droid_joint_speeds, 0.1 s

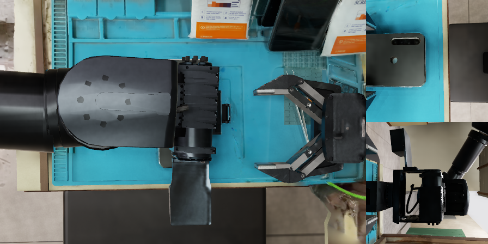R joints -51 -70 109 -107 -50 -47 33, 254 -100 144, -1 100 0, 100 1 -1, 81. L joints -60 25 -97 -111 -34 -1 -84, 275 -21 17, -1 0 -100, 2 100 0, 80. Camera 269 14 714, -1 -5 -100, -1 -100 5

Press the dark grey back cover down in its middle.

[0.00, 0.00, 0.00, 0.00, 0.00, 0.00, 0.00, 0.24, -0.03, 0.01, 0.03, -0.04, 0.05, 0.00, -0.05, 0.37]
